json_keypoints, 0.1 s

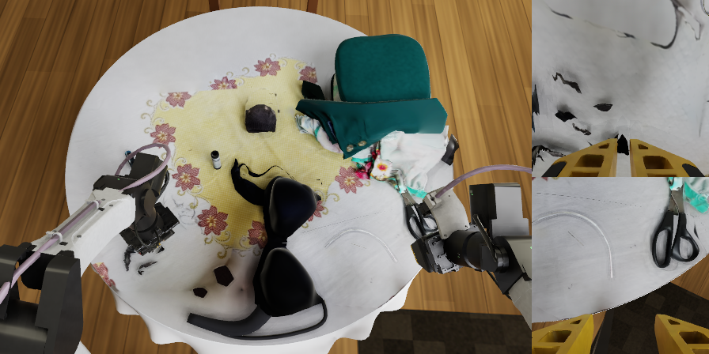R 286 -263 153, 36 18 -92, 43 -90 0, 39. L 309 267 29, 3 -1 -100, 69 -72 2, 6. Camera 32 34 904, 45 1 -90, 5 -100 1
{"right": {"points": [242.2, -284.3, 263.1, 272.9, -236.7, 153.3, 298.4, -289.4, 153.2]}, "left": {"points": [305.7, 267.6, 148.7, 317.9, 257.1, 29.1, 299.6, 276.1, 28.4]}}

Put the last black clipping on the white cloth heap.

{"right": {"points": [242.1, -284.2, 263.1, 273.1, -236.8, 153.3, 298.5, -289.6, 153.3]}, "left": {"points": [303.6, 272.1, 134.9, 315.7, 258.4, 14.8, 288.4, 285.8, 15.1]}}
